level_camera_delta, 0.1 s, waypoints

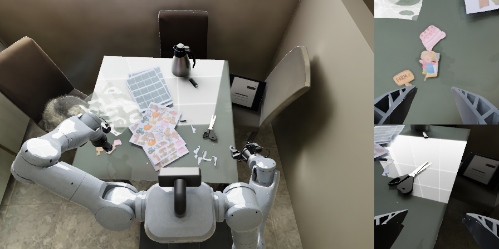R 274 1094 484, -25 60 76, 96 3 28, 79. L -426 1108 478, 0 100 0, 83 0 -56, 47. Camera 1183, 0 87 49, 100 0 0

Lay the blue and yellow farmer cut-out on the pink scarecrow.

L498486498500500500532
